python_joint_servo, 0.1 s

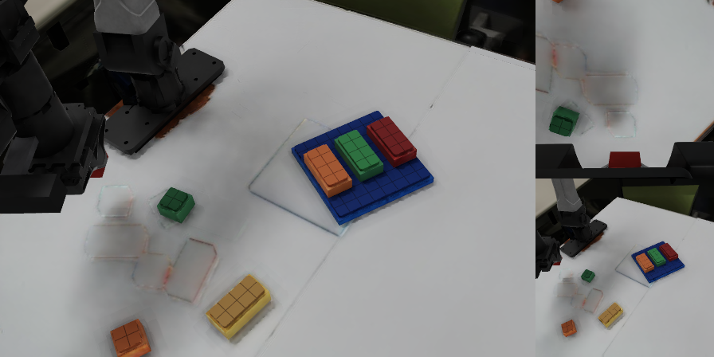R joints -67 79 53 -65 0 -11, 60 -160 83, 0 1 -100, -83 -56 -1, 28. Camera 557 -349 605, -45 42 -79, 78 61 -12
arm.servo_j([-1.163, 1.379, 0.931, -1.134, -0.002, -0.190])
arm.gripper.move(0.028)

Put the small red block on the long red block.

arm.servo_j([-1.000, 1.345, 0.932, -1.172, -0.010, -0.022])
arm.gripper.move(0.022)
